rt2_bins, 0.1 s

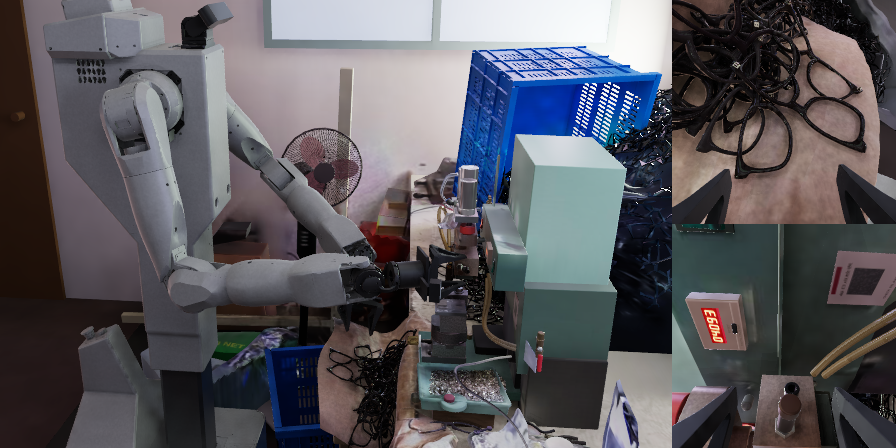R 751 -326 309, 95 31 0, 0 0 -100, 59. L 513 -53 3, 4 -75 -66, -91 -30 29, 67. Camera 642 -1749 927, -11 93 -34, 99 11 0

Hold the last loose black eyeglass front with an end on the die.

0 128 128 128 128 128 128 85 130 128 128 127 128 124 63
